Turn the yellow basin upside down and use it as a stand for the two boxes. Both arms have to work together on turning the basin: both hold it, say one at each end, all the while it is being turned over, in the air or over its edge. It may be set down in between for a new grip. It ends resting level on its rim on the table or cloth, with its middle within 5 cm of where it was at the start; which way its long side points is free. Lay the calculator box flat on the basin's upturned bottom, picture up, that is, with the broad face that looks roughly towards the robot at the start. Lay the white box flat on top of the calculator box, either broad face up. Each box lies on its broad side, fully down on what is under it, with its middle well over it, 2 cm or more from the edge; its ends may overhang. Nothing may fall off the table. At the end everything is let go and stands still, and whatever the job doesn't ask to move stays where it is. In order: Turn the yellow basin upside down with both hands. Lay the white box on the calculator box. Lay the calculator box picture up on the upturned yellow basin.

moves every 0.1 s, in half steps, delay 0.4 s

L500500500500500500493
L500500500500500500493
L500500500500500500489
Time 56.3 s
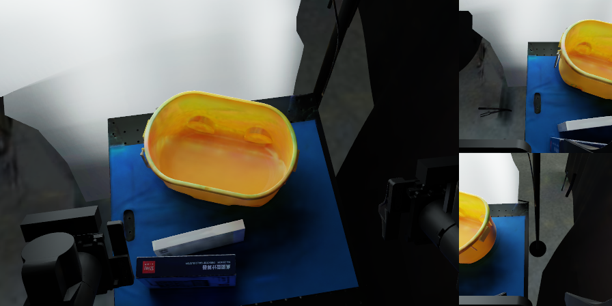C566 R569675310488565575599502514074 L446680291490569572599500514073

hold
hold
L500500500500500500505
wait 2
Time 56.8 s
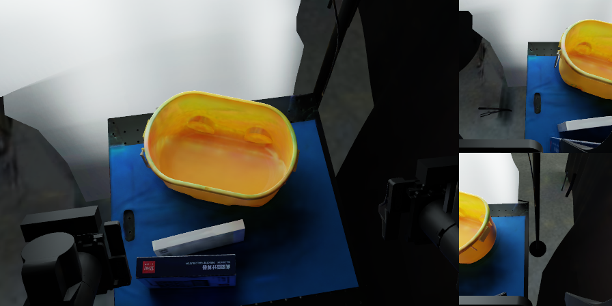C566 R569675310488565575599502514074 L446680291490569572599500514060

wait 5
R490510511494496515500 L502500512500504500500
R478518521487492528500 L504502527500506500500
R469528531479488541500 L506502539502510500500
R460534534476486547500 L507508548500512500500
R451534531476482551495 L511514548498514500500
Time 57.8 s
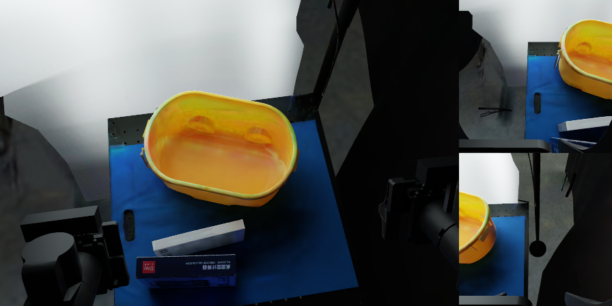C566 R569675310487565575599503515074 L446680291490569572599500514059

R447530526477482555495 L511514548498516500500
R447524528477482555500 L513512549500516500496
R449522530477482555500 L513510549500516500500
R449522530477482555500 L515510549500516500495
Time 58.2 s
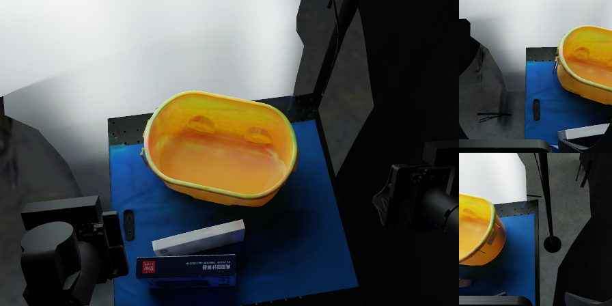C566 R567679315474568568597520517072 L446679295492568573599500512059

R451522531479482557500 L515512549498516502500
R451520529477484557495 L515514549498518502500
R453518529477484557495 L515516547498518500500
R453516531479484557500 L515516547498518500500
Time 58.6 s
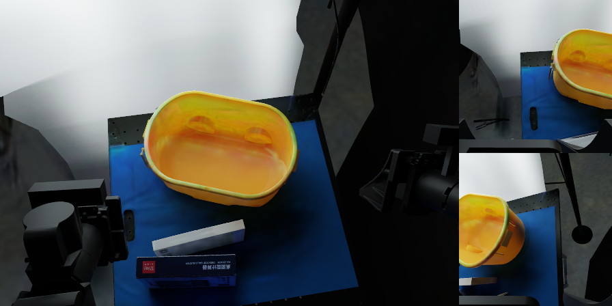C566 R561684320453567558587545519069 L446679302496567574600500506053

R455514529479484555500 L515516547498516500500
R455516529477484555500 L515516547498516500500
R455514531477484555500 L515516547498516500500
R452514533477484557496 L517518547498516500495
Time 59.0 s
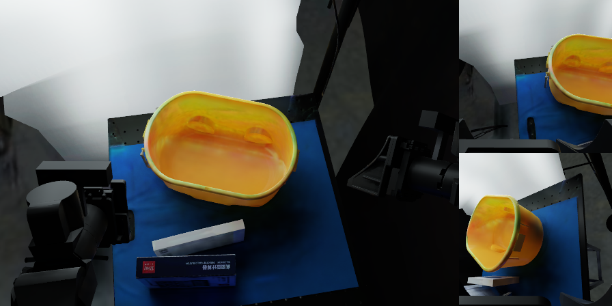C566 R555689325434559547572567518062 L448679309500567574600500500053

R453514531477484557500 L517518547498518500495
R453512529477486553500 L517520543498516500500
R457508528480488548500 L516520537496516499500
R460502522484488540500 L515522531496514499500
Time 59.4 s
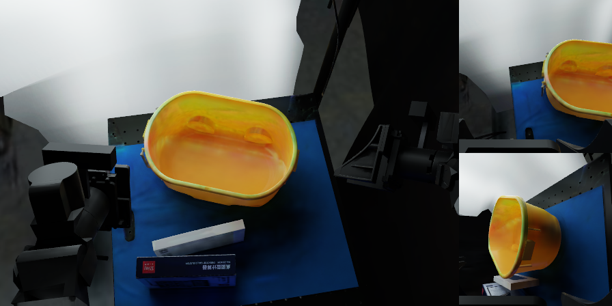C566 R549694331418545536552584513063 L448679316504566575600501494052

R468496513489488531500 L513520522496510499500
R474498510490490525500 L514524516494510499500
R478502509490492523500 L512524516494508499500
R480508509491492521500 L512524516494508499500
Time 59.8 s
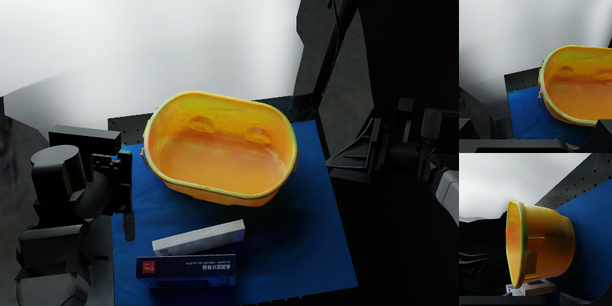C566 R544698336408528529531595505059 L449679322509565575599501488047

R479516507489492520500 L512526514494508499500
R479522503485490518500 L512526514492508499500
R480526501483490518500 L512526516494508499500
R482526497483492516500 L512526514492508499500
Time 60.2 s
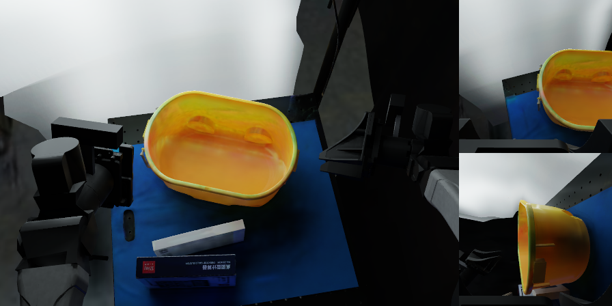C566 R541696339405518526520598504059 L450679325510564576599501485047

R487522494488494512500 L511528506492506501500
R491518491491494509500 L512528504492506501500
R494518489491494505500 L512528500492506499500
R494522489489496502500 L510528500490504498500
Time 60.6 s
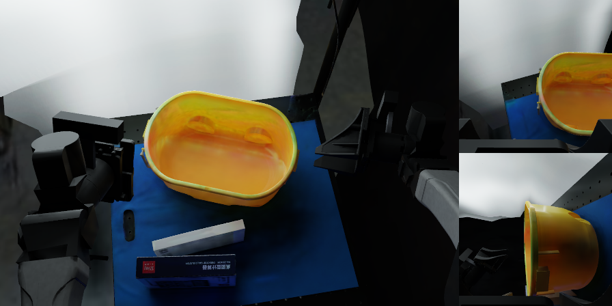C566 R539696341404512523513599502059 L450678327512564576599501484047

R494526489489496502500 L508528499490504498500
R496526489489496502500 L506526499492504499500
R495522491492498501500 L507522495492502499500
R499512494 L503512494
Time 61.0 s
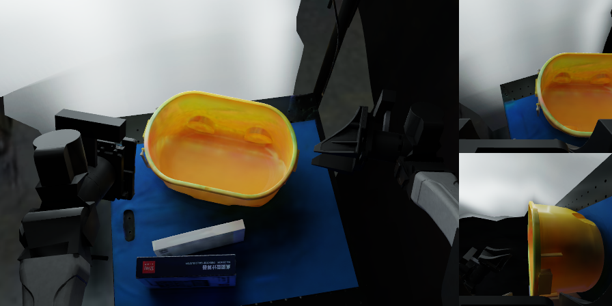C566 R538696342403508522509600502059 L450678328512564576598502483047

L503508494
R500496500 L501506496
R500496500 L500504498
R502496500
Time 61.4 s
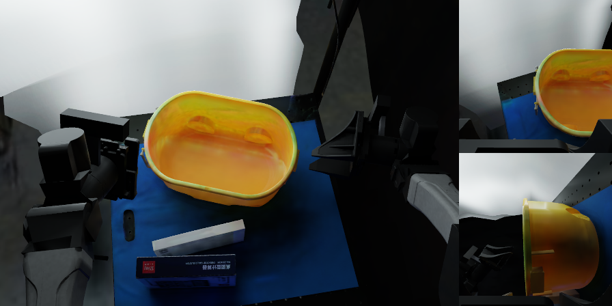C566 R537699340402508520508600497059 L451681329514566574598501481047

R500496500
R500496500
R500496500
R500496500
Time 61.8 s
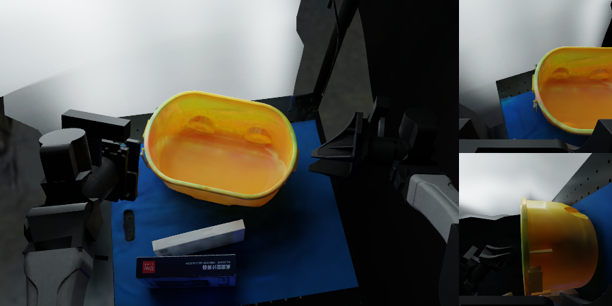C566 R537700340402508520508600497059 L452682328514566573598500481047

R500496502
R500496502
R487494504 L506508529
R474492508 L511516556
R466492513 L514518575
R465492515 L515516581
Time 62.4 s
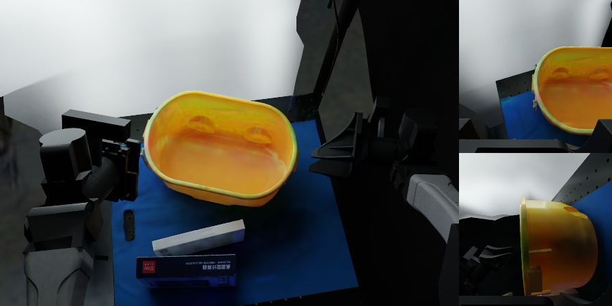C566 R537700340402508520508600496059 L452682328514566573598500481047

R473492520504502501500 L512506581504496501500
R482494523 L507498574506494501500
R488496524504504501500 L505502570506494503500
R490500525504506501500 L504512563502494502500
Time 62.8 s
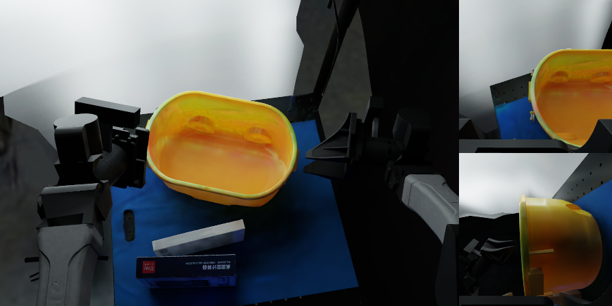C566 R534700339402508518508600495059 L455687336516568572598499479047

R493506521 L503510547502494502500
R491508521 L499518532500494500500
R491510519 L497524520498494500500
R493510519 L493510519502494500500
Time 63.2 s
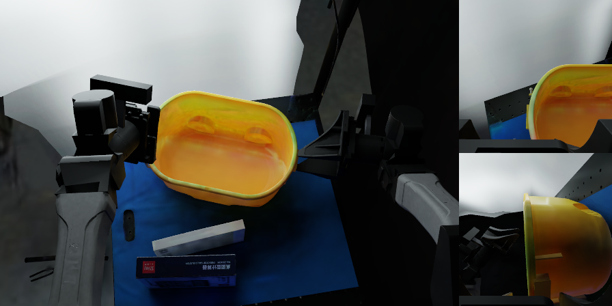C566 R530698340402508518507600496059 L457689349516567573598500478047

R493510517 L493512517504494503500
R493510517 L494510515506494503500
R493510517 L495510517506496501500
R493510517 L496510515506496501500
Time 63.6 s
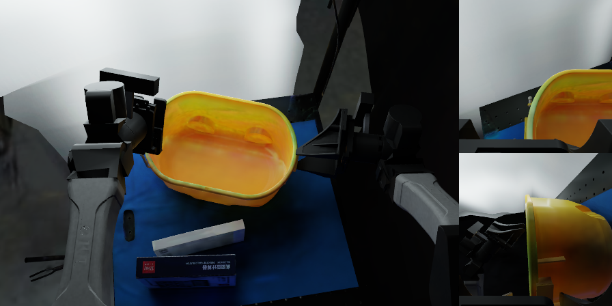C566 R529698340402508518507600497059 L459694353516568572598499479047

R493510517 L496512515504496501500
R493510517 L494516513504496501500
R495510517 L496520514504496501500
R495508517 L496522514
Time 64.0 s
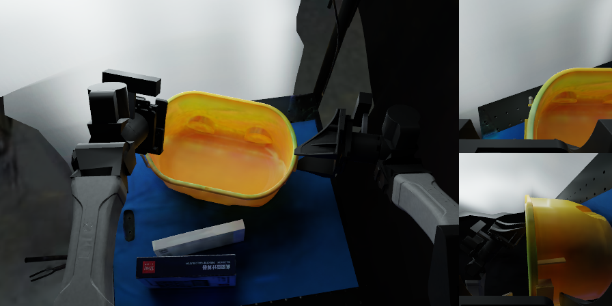C566 R529698340402508518507600497059 L459696354516568572598500479047

R495508517 L496520514
R495508517502504500491 L496512514504496501493
R496506515500502500491 L494508513506496501493
R498502510 L494504511504496501495
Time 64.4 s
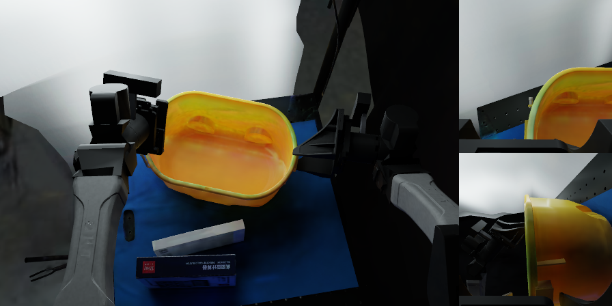C566 R528698340402508518507600497059 L459698355516568572598499479047

R499498506 L494504511504496501505
L494502509
L494500509504496501500
L494500509
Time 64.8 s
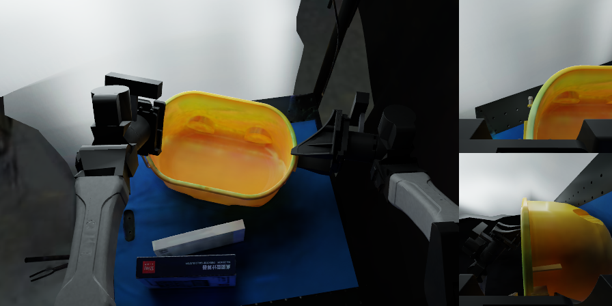C566 R528699342402508519507600496049 L459700355516568572598499479038

L495502505
R500498500500500500460 L497504504500498502493
R500500500500500500460 L498504500500498502493
R500500500500500500463 L498504500500500500487
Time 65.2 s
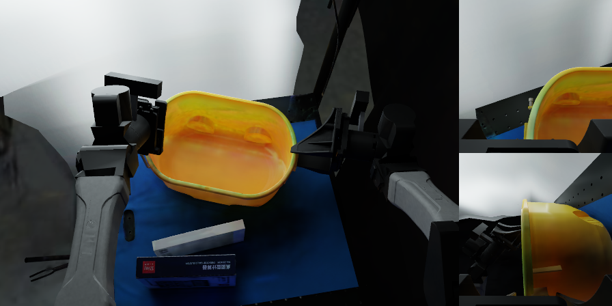C566 R528699343402508520507600497050 L459700356515567573598500480041

R500500498500500500475 L500500498500500500487
R500500498500500500475 L502496498500500500487
R500500498500500500475 L511496498500504498491
L509496497500504498494
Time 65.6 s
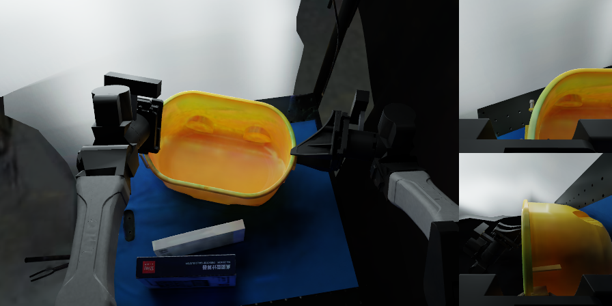C566 R528699343402508520507600497026 L458700357514567573598500481030

L511496498500504498492
L511496498500504498495
L511496498500504498495
L511496498
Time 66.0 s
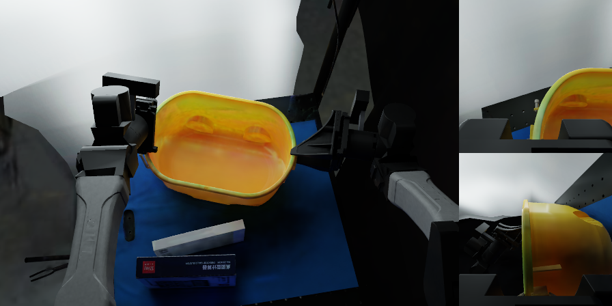C566 R528699343402508520507600497026 L456701357511567574599502483014

L509496497
L509496497
L509498497
L509496497
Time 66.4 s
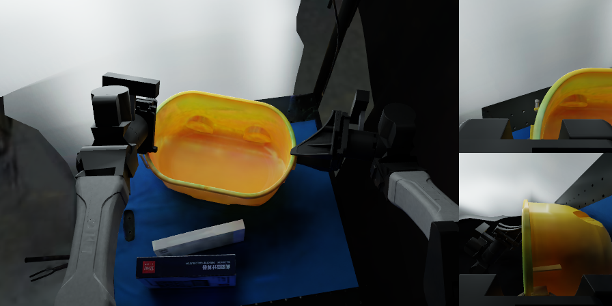C566 R528699343402508520507600497026 L456701357511567574599502483013

L509498497
L509496497
L509496497
L509496497
L507496497
L507496497
L507498497
L507496497
R498482500 L507478497
R498464500 L507462497
R496446499515500496490 L509442497511502496490
R496428501532500493490 L508424501525502494490
R493414503550500492490 L507408507539502494490
R491402507564500492490 L508386513548500493490
R490394511572502493490 L509370522554502494490
R488394512578502492490 L508368524556502493490
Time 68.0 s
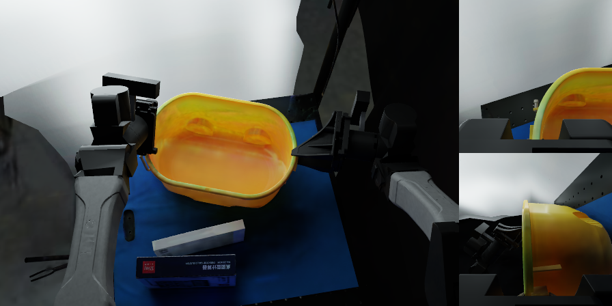C566 R528699342402508519507600496026 L457700356512568572598501482013

R488398512580502492490 L509370522556502493490
R488402510584502493490 L507372519556502493490
R486402510586502491490 L507370519556504493490
R486400510590502492490 L507368517556504493490
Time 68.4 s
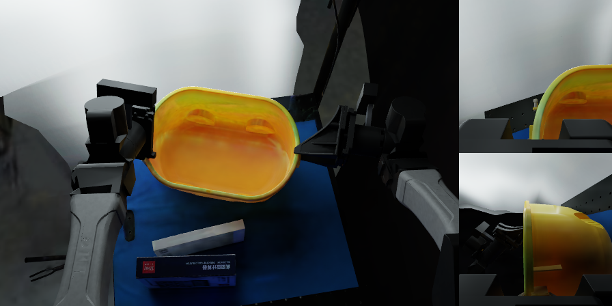C566 R528691341402508520511598514026 L457694354513558581598503483013

R485400508593502490490 L506366513554504492490
R483400505595502491490 L504366511554504494490
R483400505595502491490 L503368509554504492490
R483402505595502489490 L503368507556504493490
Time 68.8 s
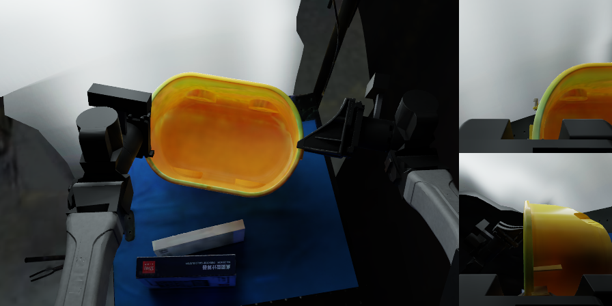C566 R529682341403506522514592537026 L457685354514542590598504483013

R483404505593502488490 L503372505554504492490
R483402505593502488490 L503372505554504492490
R483402507593502488490 L501372504554504492490
R480400509595502487490 L499368504556502495490
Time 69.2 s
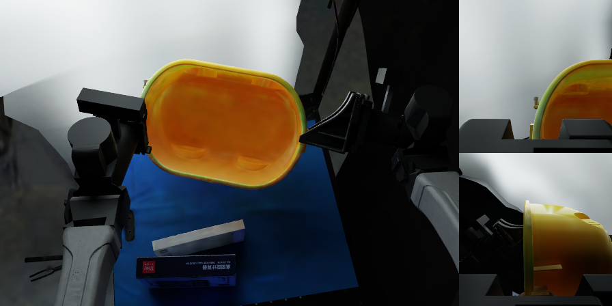C566 R529674341403503524517578561026 L457675355515526595599505483012

R480398511595500487490 L497366504557502495490
R478394511597500487490 L495362503557500495490
R478392513595500487490 L495362503559500495490
R478394511595502489490 L495366503559500495490
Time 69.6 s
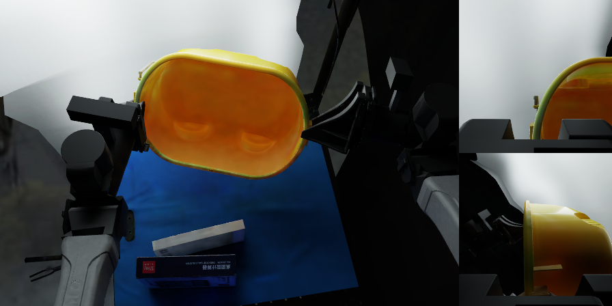C566 R529668340403501525521560577026 L458669356517513598598503483012

R478396513593502488490 L495372505558498493490
R477400515593502488490 L495380507556500493490
R477402519593502488490 L494390511556500493490
R476408521593502488490 L494398515556500493490
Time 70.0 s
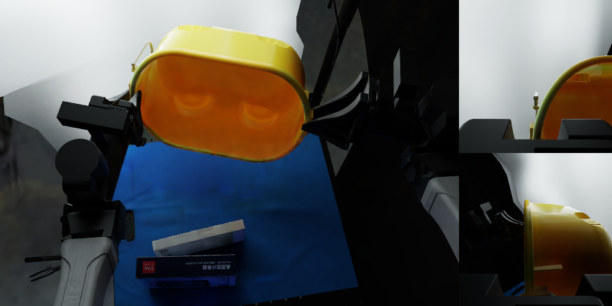C566 R528660342403499524523531592026 L457661357518495598598503482012

R478412523591502488490 L495402517556500493490
R478412523593502488490 L495402517556498495490
R476410523593500488490 L493398517557496497490
R474414522593500488490 L492402515557494501490
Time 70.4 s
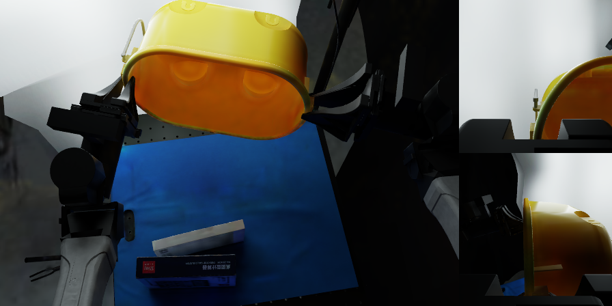C566 R527654343403497524524502597026 L456652358517478596598506483012

R474420522593500488490 L490408513557492501490
R472428524593498488490 L488418512554488503490
R470434524593498488490 L486426510552484502490
R470434522595496487490 L484432510552482502490
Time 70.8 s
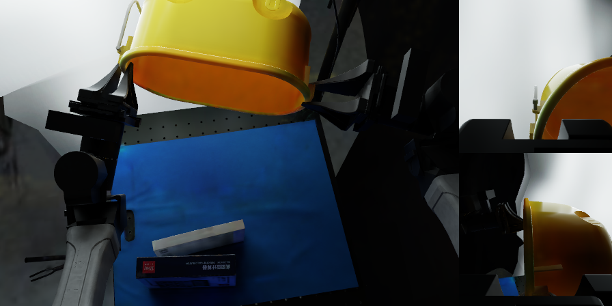C566 R527648346403496524524474593026 L456647362518462591598506483012

R469432515597496487490 L485434506552480502490
R470428511599496487490 L485434504553478500490
R471426506601494488490 L484440497551476498490
R469428501603494488490 L483444495551476496490
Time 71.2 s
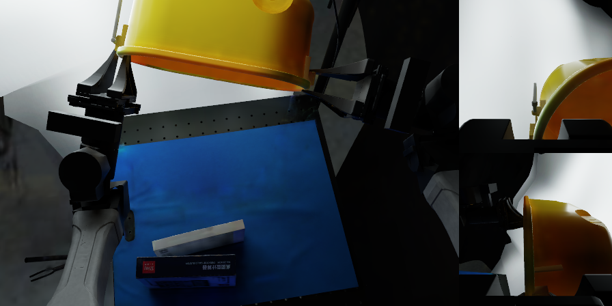C566 R526645350403495524524450583026 L455642365518447583598509485012

R468428497603494486490 L483452493550476494490
R467432491603492486490 L483458491548478491490
R466440486585492489490 L482466487537480494524
R466446483568490493490 L482470485527480494524
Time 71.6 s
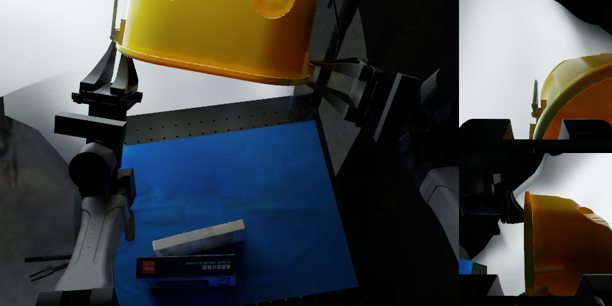C566 R526645354403495525521429567025 L456638368516434573599511489012

R467452481554488494490 L482472485519482495522
R475456482541490496490 L474476488517486493500
R478460482535490497490 L473478490516488490500
R478462482533490499490 L477478490514490490500
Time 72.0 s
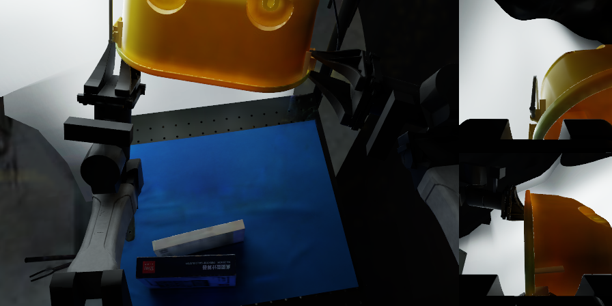C566 R526642356403493525517412544025 L456635368513423563599511494024

R478464482526490500490 L479482491511492492500
R482468483520492499490 L483490495507494493500
R488474486514492500490 L489520508490496496500
R492482487508494499490 L494548523474498500500
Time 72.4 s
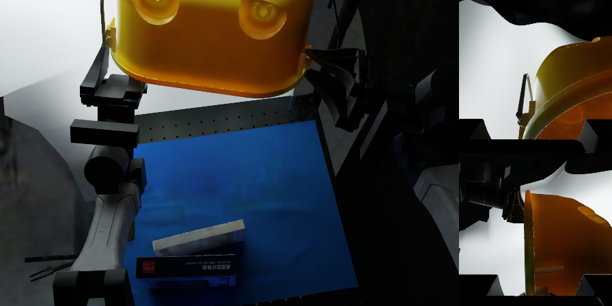C566 R525640355403493523515408535025 L456634368511421561599512498036

R494488489504494501490 L499582530455500505500
R497488493 L501604531440502507500
R500484498 L495598517434502508500
R503484505502506502490 L489578502438504510500
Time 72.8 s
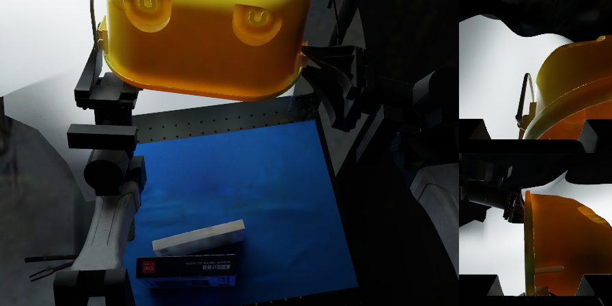C566 R523638354402491520514405527025 L454631366507418556599510502036

R507508507506510501490 L469560489442506511500
R509534509512512498490 L448552482444506511500
R513538510512512498490 L448542484454504509500
R517558511513514496490 L436552484454500507500
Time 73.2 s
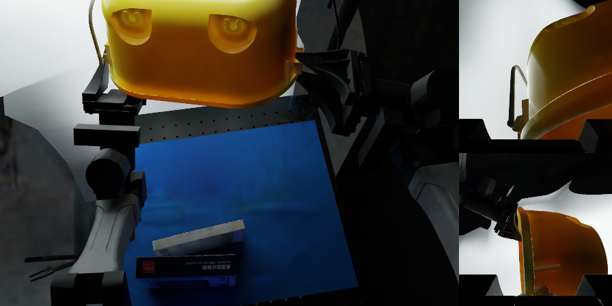C566 R521638351401492513511404527026 L453648370506435576599511501036

R521568509513514494490 L422560480453498505500
R523572508511514494490 L415552476455494503500
R523586506509514493490 L402532466457492501500
R524596500507512491490 L389510458459486502500
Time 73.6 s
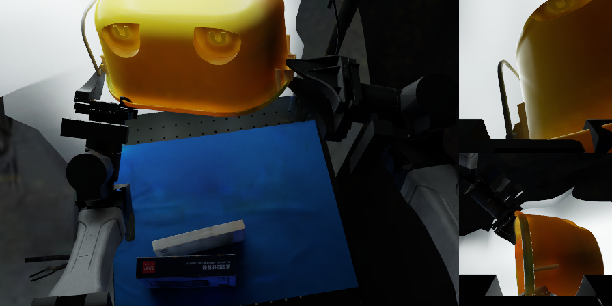C566 R517640350401492510510403522026 L451655368514454588598517493036

R528596500506510491490 L392492455465484501500
R532610501502510488490 L388486450467482501500
R536620504500510488490 L389482446471480502500
R538628506496512489490 L389478446473478502500
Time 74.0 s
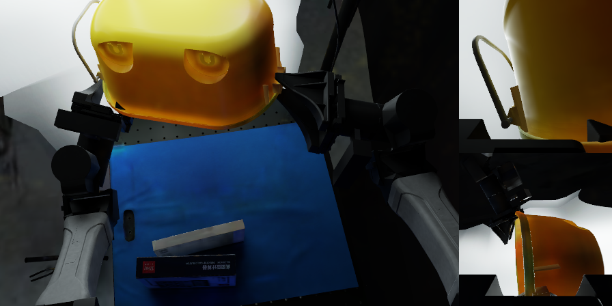C566 R514648349401492512509401512026 L447669368521477595597519483036

R539614512491512491490 L396464453484476501500
R540610516489512490490 L402458456488476500500
R539608522487514490490 L413452460491478503500
R539614522485514490490 L425448462493482503500
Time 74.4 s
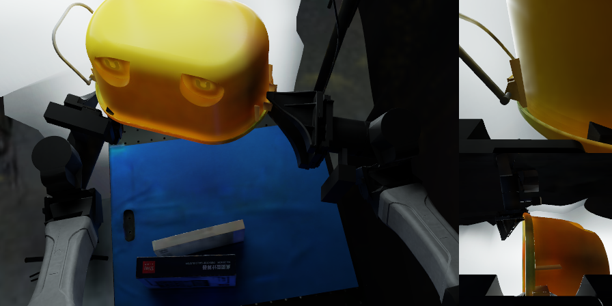C566 R511656345401493510507400501026 L443677365524498597596518476037

R535612522483512491490 L443450467493484503500
R531592519485512494490 L457466467491488503500
R532566515491512494490 L464488470488490502500
R530550513497512495490 L464498470486490502500
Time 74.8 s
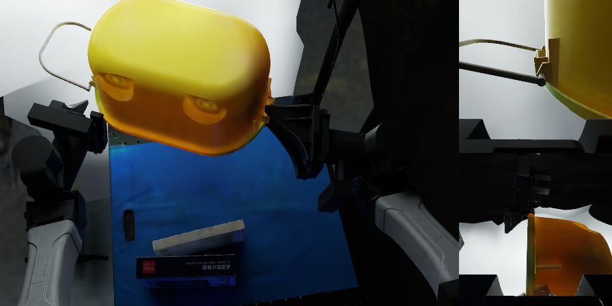C566 R512663343401494510505400497026 L434681361520509598596516479037

R531548511497512495490 L462496470486488502500
R530550513497512495490 L462492470488488502500
R530550513497512495490 L462490472490488500500
R530546515496512497490 L464482472492488501500
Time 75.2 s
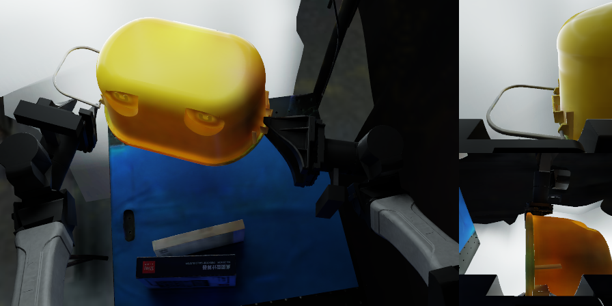C566 R512673344401497510503400502026 L432677360518510598597517480037

R532540515496512497490 L464476474496488501500
R532534515496512497490 L463474476498488502500
R532532515494512497490 L463472476498488502500
R532532515494512497490 L463472476498488502500
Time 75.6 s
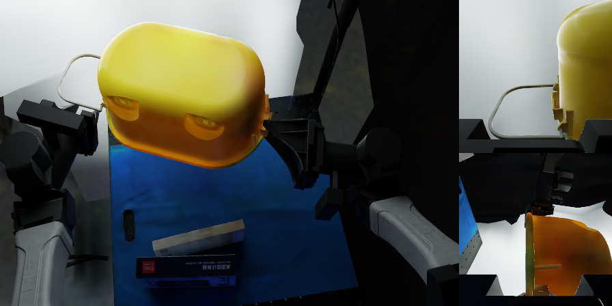C566 R512675344401498510502400500026 L432680359518515597596516479037

R526528512494510497490 L467474479500490502500
R522520512496508499490 L476484486500492502500
R515512510496506499490 L489500494
R505506505 L498516500
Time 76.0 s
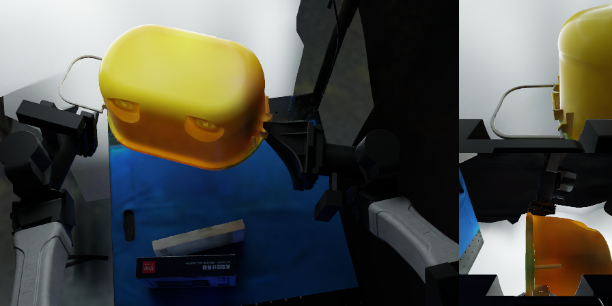C566 R512677344401498511502400500026 L431680358518517597597516480037

L502524502494500497500
R495500495 L502520502
R495500495 L502516502
R497500495 L502516502
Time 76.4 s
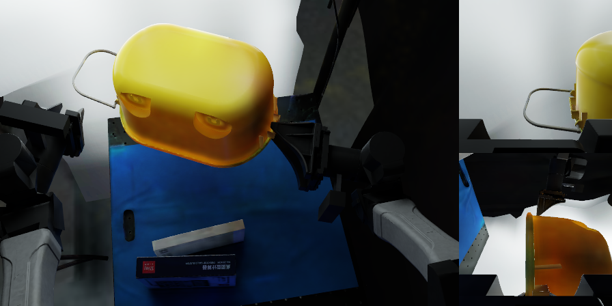C566 R516680346401499516501400501026 L427674355513515598597518484037

L502516502
L502516502
L500516502
L500516502
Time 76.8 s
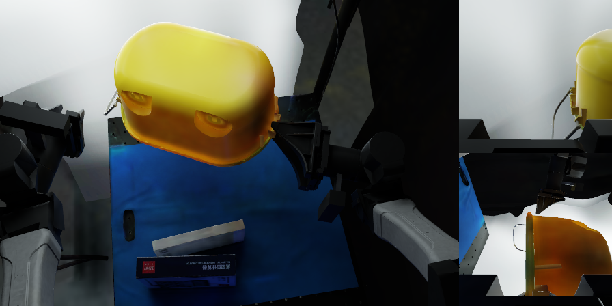C566 R516680346401499516501400501026 L427675355513516598597518484037

R496528487501494496490 L504516486493506503500
R495556479503488494490 L507514469491512509500
R495556479503488494490 L507512467491512509500
R495574483501490494490 L511504453488516510500
R496578485503494494490 L511482443492520515500
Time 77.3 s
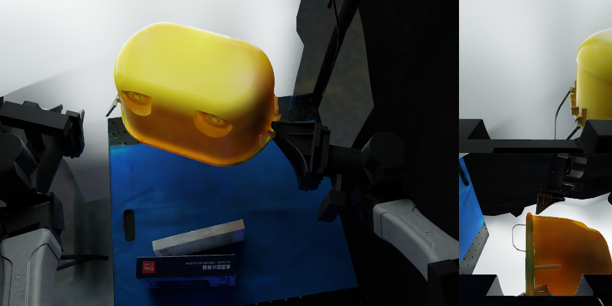C566 R516680346401499516501400501026 L427675355513516598597518484037

R498554489507496495490 L514466452498518514500
R504554490507496495490 L515456446499520516505
R507552493509496495490 L517460442497522516505
R516556490509496495490 L521472432493526517507
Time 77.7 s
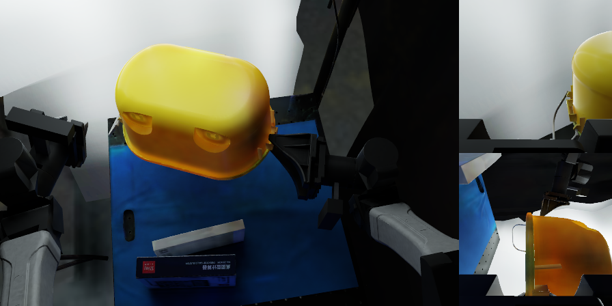C566 R516690343401503512498400504026 L427682352517524596596518479037

R524564488505496495490 L519478428491526519500
R537562486505496495490 L520480426489528519505
R541554484503496494490 L522484425489528519500
R539550484503494496490 L524484425489528519500
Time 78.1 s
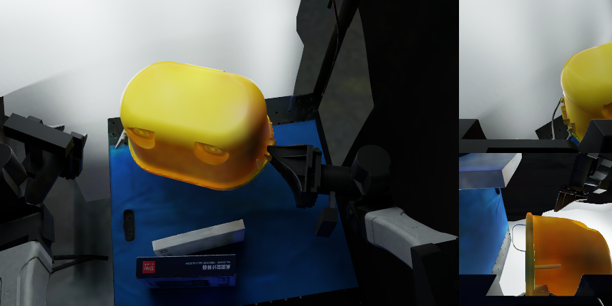C566 R516699342401506512495400504026 L428680345523529593593523470041

R534548479501492496490 L522482425489528519500
R524546477500492498490 L522480423489528519505
R516546476498490500490 L522478425491530519505
R507536479486492498490 L520472426493528519505
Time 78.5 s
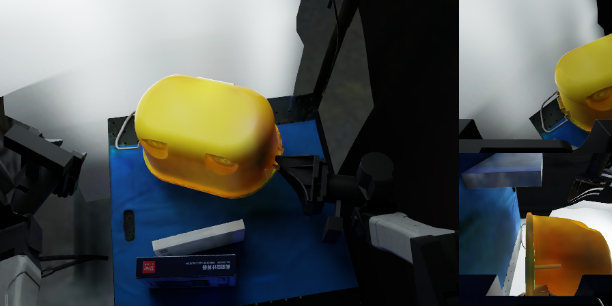C566 R522708341401509514492400503026 L429680337530537588587528459045

R501526482472492496490 L521466428495530519500
R499518484463494492507 L519460430495528519505
R500516486451498490500 L519456430497528520500
R501522484441502489514 L519458428497528520500
